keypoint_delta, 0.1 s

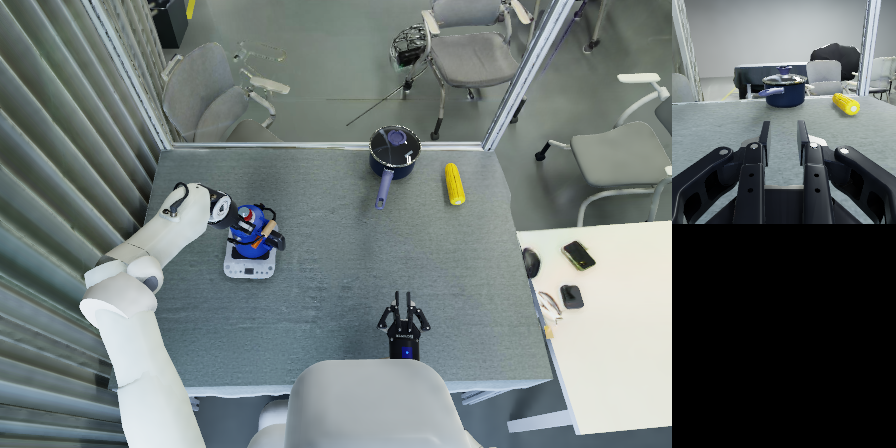R 190 1079 370, 4 -7 100, 100 4 -3, 27. L -221 936 503, 14 96 25, -87 -1 50, 28. Camera 1211, 1 88 48, 100 -1 0

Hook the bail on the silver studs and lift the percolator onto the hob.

R500500500504500500495500500 L484495495497500502505500497
